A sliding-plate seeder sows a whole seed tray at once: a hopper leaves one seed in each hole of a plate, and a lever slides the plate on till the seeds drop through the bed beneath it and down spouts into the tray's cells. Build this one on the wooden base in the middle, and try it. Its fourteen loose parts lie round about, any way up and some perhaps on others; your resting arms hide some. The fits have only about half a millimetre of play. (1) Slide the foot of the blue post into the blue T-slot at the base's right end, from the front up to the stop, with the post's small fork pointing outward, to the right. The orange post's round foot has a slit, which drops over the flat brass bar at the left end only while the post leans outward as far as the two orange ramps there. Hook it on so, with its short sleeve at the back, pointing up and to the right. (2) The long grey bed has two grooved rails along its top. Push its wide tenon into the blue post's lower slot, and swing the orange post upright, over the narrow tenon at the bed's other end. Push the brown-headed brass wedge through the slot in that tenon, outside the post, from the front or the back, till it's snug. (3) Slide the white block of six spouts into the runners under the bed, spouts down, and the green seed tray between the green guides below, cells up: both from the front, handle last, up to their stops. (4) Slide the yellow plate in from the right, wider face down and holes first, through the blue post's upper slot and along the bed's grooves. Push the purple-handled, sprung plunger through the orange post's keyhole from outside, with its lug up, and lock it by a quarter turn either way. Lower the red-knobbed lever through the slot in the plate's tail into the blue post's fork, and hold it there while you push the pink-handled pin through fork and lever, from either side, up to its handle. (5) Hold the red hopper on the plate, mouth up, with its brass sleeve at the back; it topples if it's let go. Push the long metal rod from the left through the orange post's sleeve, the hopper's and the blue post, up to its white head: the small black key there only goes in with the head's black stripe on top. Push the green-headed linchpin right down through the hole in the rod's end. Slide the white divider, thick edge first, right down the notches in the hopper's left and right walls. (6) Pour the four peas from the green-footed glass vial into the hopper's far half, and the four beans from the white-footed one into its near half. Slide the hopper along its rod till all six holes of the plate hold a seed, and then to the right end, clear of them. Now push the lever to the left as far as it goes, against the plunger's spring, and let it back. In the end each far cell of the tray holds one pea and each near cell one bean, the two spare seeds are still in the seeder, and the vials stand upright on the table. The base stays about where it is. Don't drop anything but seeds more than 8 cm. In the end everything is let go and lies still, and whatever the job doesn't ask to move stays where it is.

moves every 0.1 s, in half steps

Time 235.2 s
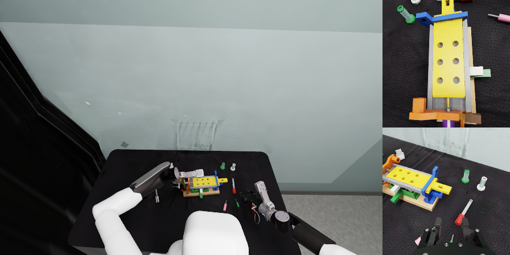C546 R580757376457547577588500548033e645684267 L497775397531589532511530405019e415707325

L500500498528502503490
L500500498528500503490
L500500498528500503490
L500500498528502503490
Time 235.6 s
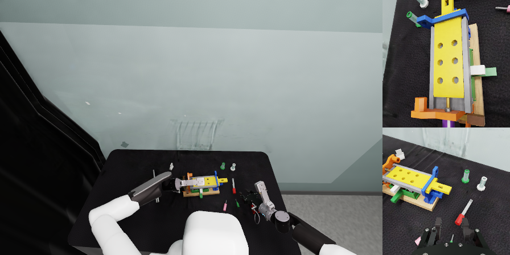C546 R580757376457547577588500548033e645684267 L497775397529582549510549413019e412710320

L500500498528502501490
L500500498528500501490
L500500498528500503490
L500500498526502504490
